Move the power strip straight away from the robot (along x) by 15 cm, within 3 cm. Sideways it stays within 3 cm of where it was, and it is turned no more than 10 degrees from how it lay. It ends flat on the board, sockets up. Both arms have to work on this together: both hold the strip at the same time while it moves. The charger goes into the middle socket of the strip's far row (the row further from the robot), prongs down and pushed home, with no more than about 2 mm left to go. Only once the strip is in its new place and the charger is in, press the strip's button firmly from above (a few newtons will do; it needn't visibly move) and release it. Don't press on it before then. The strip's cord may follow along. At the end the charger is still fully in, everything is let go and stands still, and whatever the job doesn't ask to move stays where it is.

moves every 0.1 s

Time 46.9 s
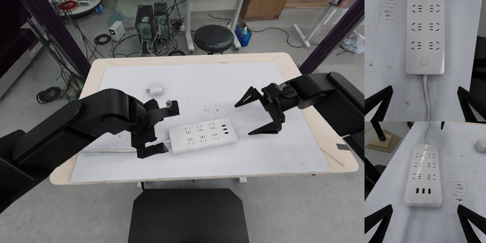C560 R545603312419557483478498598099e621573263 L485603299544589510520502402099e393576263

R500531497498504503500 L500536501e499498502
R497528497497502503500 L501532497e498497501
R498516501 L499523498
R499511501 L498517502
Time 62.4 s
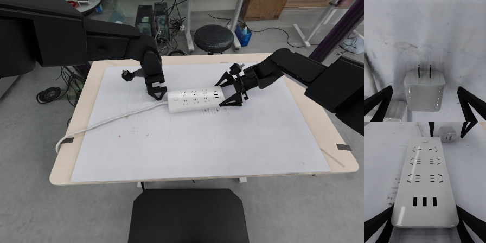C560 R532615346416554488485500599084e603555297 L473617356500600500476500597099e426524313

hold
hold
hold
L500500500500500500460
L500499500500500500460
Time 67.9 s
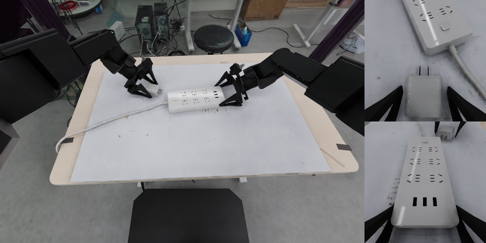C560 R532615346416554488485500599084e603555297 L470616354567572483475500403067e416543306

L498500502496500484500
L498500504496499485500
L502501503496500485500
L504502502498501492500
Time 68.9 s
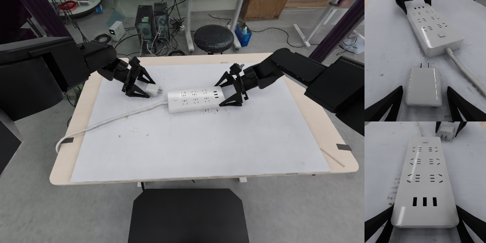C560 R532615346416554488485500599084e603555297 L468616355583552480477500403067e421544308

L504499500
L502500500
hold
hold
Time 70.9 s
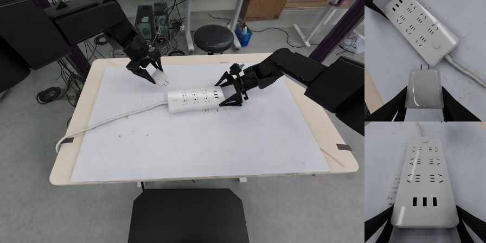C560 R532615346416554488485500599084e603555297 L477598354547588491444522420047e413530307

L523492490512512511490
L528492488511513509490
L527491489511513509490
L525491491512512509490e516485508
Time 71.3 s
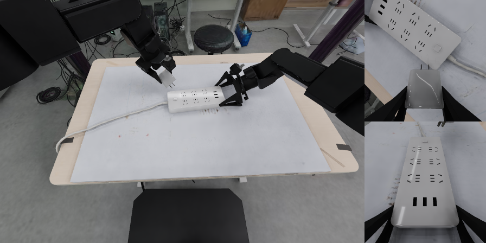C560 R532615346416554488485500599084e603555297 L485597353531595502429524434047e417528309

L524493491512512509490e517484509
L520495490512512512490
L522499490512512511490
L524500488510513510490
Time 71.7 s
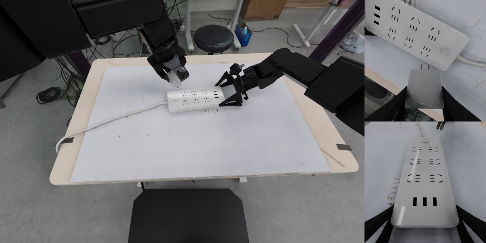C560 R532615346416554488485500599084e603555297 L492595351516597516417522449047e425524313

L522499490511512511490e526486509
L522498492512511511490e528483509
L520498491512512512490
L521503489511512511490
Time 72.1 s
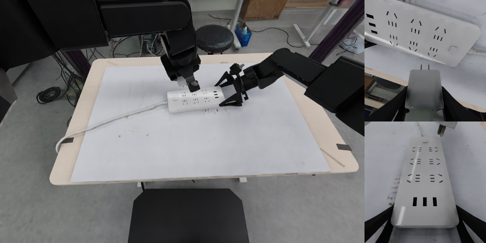C560 R532615346416554488485500599084e603555297 L499594351503594534407515465047e435519316

L520506487510511511490
L519505489508510510490e531488505
L515507488503507506490e526484503
L507502496505506507490
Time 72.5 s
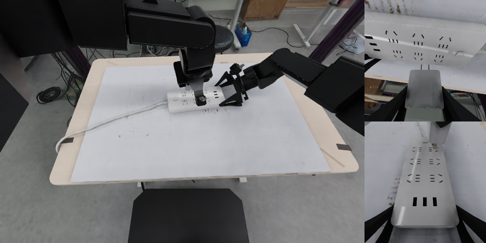C560 R532615346416554488485500599084e603555297 L506596348495589545403506478047e447517318

L506503497504504504490
L506507496503504504490
L508509494502504504490e518494501
L508509495503504504490e519493500
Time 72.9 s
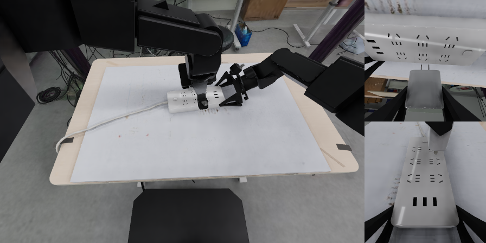C560 R532615346416554488485500599084e603555297 L508597348493586551401502483047e451515318

L504505497503503505490
L503503499502502502490
L502503497
L500502498e503497500
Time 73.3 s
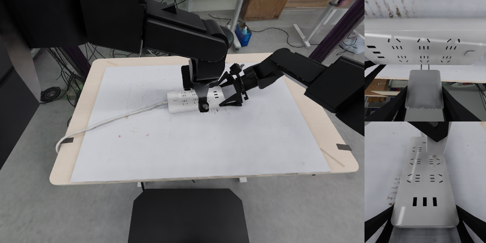C560 R532615346416554488485500599084e603555297 L509598348492584554401500485047e455514318

L500502498e503497500
hold
L501501498
L501501498
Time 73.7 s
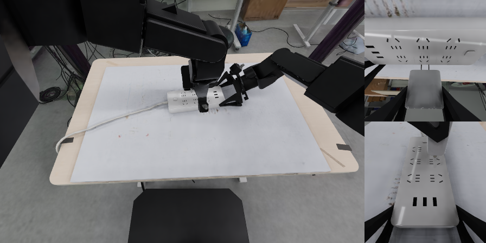C560 R532615346416554488485500599084e603555297 L509598348492584554401500486047e455514318

hold
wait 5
L500503499
L500506498
L500508497
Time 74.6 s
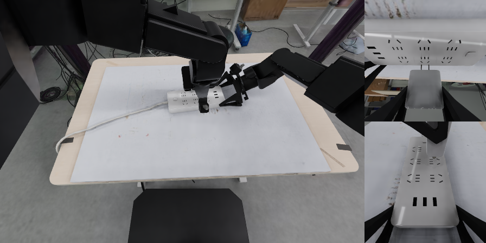C560 R532615346416554488485500599084e603555297 L509598348492584554401500486047e456514318

L500510496
L501508496
L500508496e504502500
L499507496
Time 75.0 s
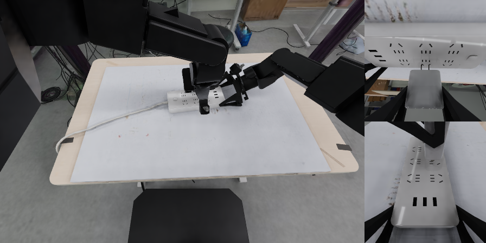C560 R532615346416554488485500599084e603555297 L510600347493584554401500486047e456514318

L498505498
L500502499
L500502499
L500502499
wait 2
L500503500
L500506500
L500508500
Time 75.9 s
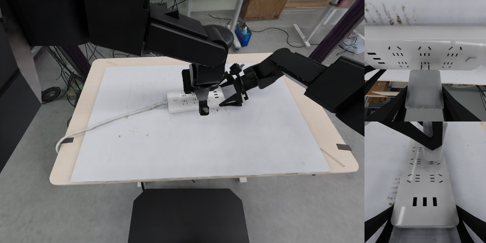C560 R532615346416554488485500599084e603555297 L510601347492584553401500486047e457514318

L499509500
L499506501
L499504501
L500503501
L500503501
L500503501
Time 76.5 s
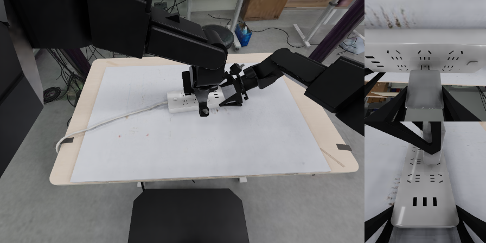C560 R532615346416554488485500599084e603555297 L510602347492584553401500486047e457515318

L499502501
hold
hold
hold
L500504500
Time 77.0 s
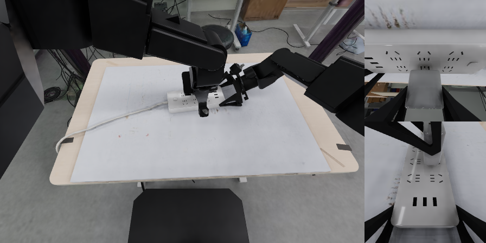C560 R532615346416554488485500599084e603555297 L510603347492584554401500486047e457516318

L500507500
L500507499
L501506499
L500506500
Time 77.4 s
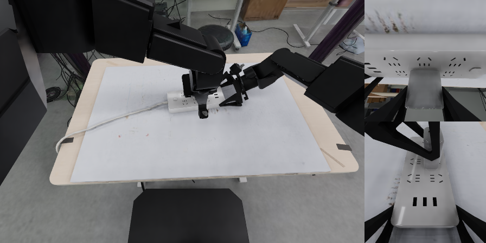C560 R532615346416554488485500599084e603555297 L510605347492584554401500486047e458517318

L500507500
L500506499
L499506499
L499506499
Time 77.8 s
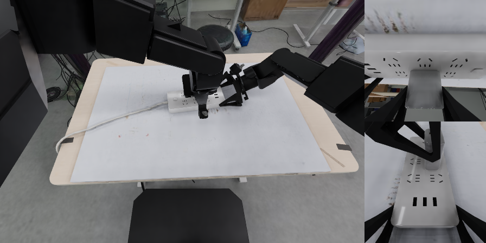C560 R532615346416554488485500599084e603555297 L510605347492584554401500486047e458518318

L499506498
L499506498
L499506498
L499506498
L499506498
L499506498
L499506498
L499506498
L499506498
L499506498
L499506498
L499504498499499500520
L499503498499499500520
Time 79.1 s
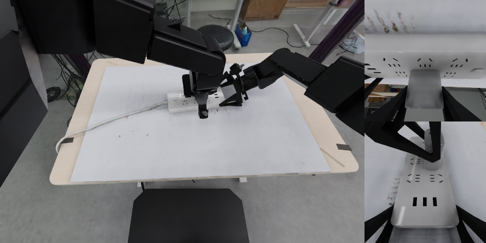C560 R532615346416554488485500599084e603555297 L510606347492584554401500486055e458518318

L499494498499499500518
L500484498
L499474498
L498465501
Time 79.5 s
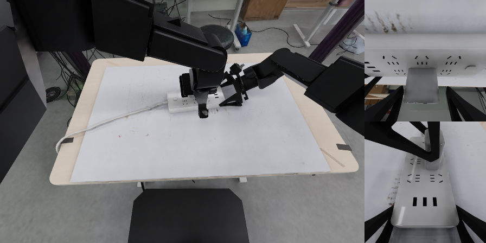C560 R532615346416554488485500599084e603555297 L509602346491584553401499485065e458516318

L501473500
L498488499
L498496497
L498497497
L498497497
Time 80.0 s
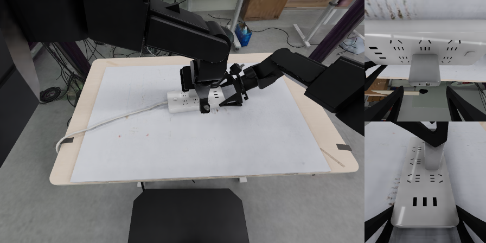C560 R532615346416554488485500599084e603555297 L510598347491584554401499485065e457512318

L498497497
L499497498
L500496500
L500497501
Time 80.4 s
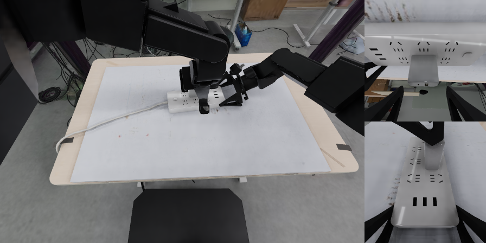C560 R532615346416554488485500599084e603555297 L509597346492584554401499486065e456512318

L500498501
hold
hold
L486500495492500499460
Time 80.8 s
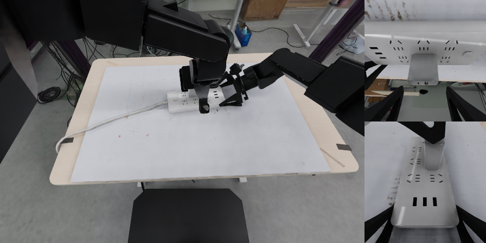C560 R532615346416554488485500599084e603555297 L509598345492586550401500486058e455511318

L471500490485500498460
L472495500492500499460
L474503498491500499470
L479511491487502499486
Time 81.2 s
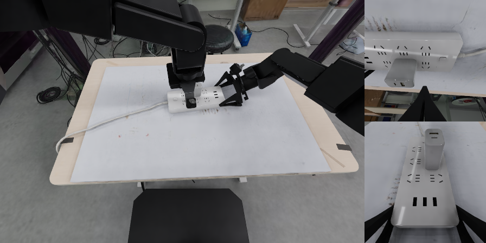C560 R532615346416554488485500599084e603555297 L500598342496595532401501485000e445508317

L479511492490501500500
L480513500493499500500
L488515501492500499500
L492516501492500500500
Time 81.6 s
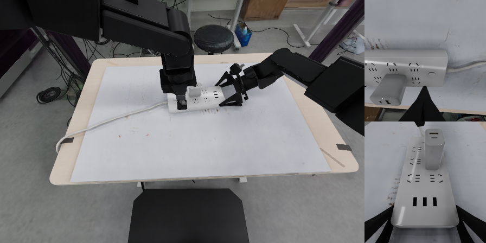C560 R532615346416554488485500599084e603555297 L495603338499599517401501487000e442507316

L491514505495499501500
L492511507497499501500e496512501
L494511505e495516501
L497514502
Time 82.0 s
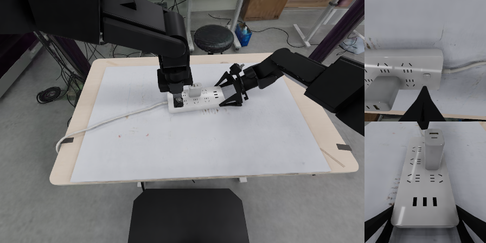C560 R532615346416554488485500599084e603555297 L492605339498599513401500487000e441509316

L498516500
L499514503
L499513503
L499511502
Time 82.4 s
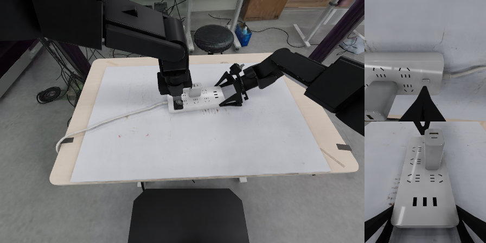C560 R532615346416554488485500599084e603555297 L492607339498599513401500486000e441511316

L499509502e499512501
L499508502e499511501
L501508499
L499506501
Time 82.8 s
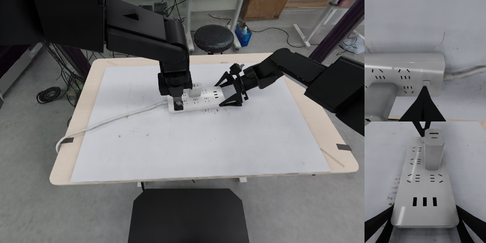C560 R532615346416554488485500599084e603555297 L492608340498599513401500487000e441513317

L499506501
L499505500
L500503500
hold
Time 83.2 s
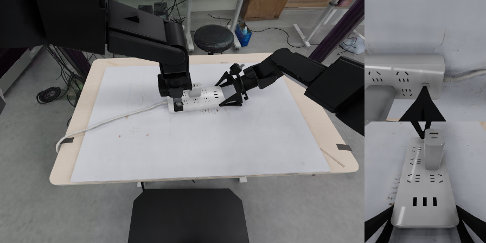C560 R532615346416554488485500599084e603555297 L492609340498599513401500486000e441514317

hold
hold
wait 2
L500504500
L499507501
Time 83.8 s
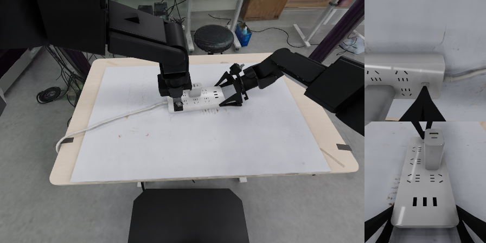C560 R532615346416554488485500599084e603555297 L492610340498599513401500486000e441514317

L499509500
L499508500
L499508500
L499509500
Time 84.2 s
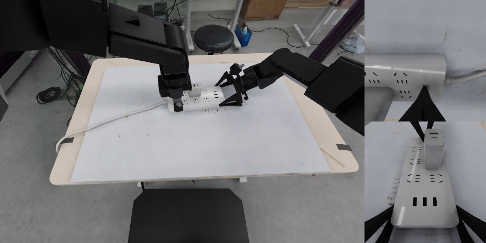C560 R532615346416554488485500599084e603555297 L492611340498599513401500486000e440515317

L499508500e497511500
L499508500e497511500
L500509499
L500508499
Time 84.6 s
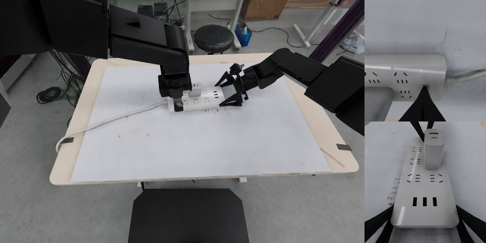C560 R532615346416554488485500599084e603555297 L492611340498599513401500486000e440517317

L499508499
L499508499
L500508499
L500508499
L499509499
L499508499
L499508499
L500508498
L500508498
R500500500500501500516 L500498498
R500500500500501500516 L500486499
R501498500500500501514 L497473496
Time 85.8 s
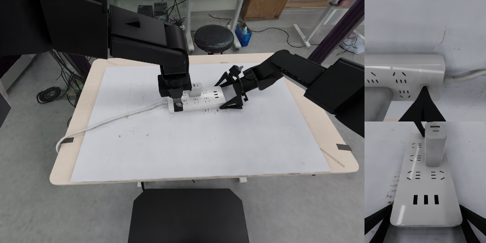C560 R532616346417554488486500599098e603556296 L491610340497599513401498486000e439516317

R502494502 L494462495
R503494504 L495464498
R512485506 L488468494
R522475507e515477500 L480470486
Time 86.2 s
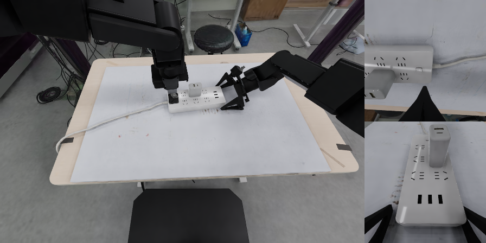C560 R534615344416553486485502599099e604555296 L487599339497599513401499485000e434508315

R523470510e517473500 L480473489
R518472510503500498500 L486481494
R507478505 L493490492
R502483502 L495491492e497484496
